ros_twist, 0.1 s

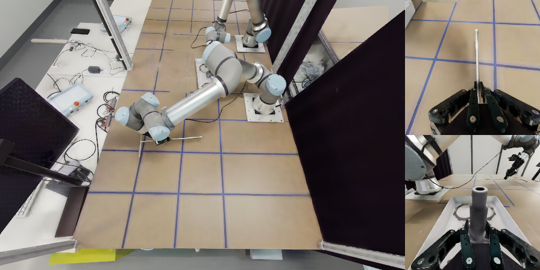R 355 76 63, -8 89 -46, 100 10 1, 44. L 640 661 52, -50 -6 -86, -11 99 0, 11. Camera 454 1085 914, -2 -47 -88, -100 -1 3

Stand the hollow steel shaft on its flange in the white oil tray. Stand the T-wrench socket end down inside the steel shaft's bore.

right_twist: {linear: {x: 0.000, y: 0.000, z: 0.000}, angular: {x: 0.00, y: 0.00, z: 0.00}}
right_gripper: {position: 0.004}
left_twist: {linear: {x: 0.000, y: 0.000, z: 0.000}, angular: {x: 0.00, y: 0.00, z: 0.00}}
left_gripper: {position: 0.000}
